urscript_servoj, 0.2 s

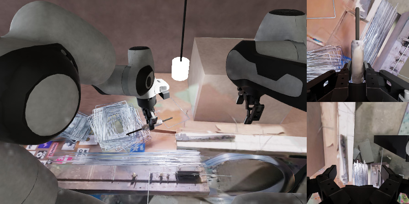R joints -1 -41 0 -153 -1 113 45, 335 -257 313, 3 -2 -100, -100 1 -3, 85. L joints -12 -4 -9 -141 -11 130 5, 398 69 171, -16 -8 -98, -88 -44 18, 21. Camera -122 22 792, 73 4 -69, 3 -100 -3
servoj([-0.0138, -0.7240, 0.0070, -2.6677, -0.0145, 1.9733, 0.7932]) # right
rq_move(0) # right
servoj([-0.2140, -0.0718, -0.1561, -2.4643, -0.1847, 2.2618, 0.0796]) # left
rq_move(192) # left

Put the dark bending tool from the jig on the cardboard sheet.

servoj([-0.2356, 0.0640, -0.1832, -2.3644, -0.1918, 2.3330, -0.0634]) # left
rq_move(255) # left
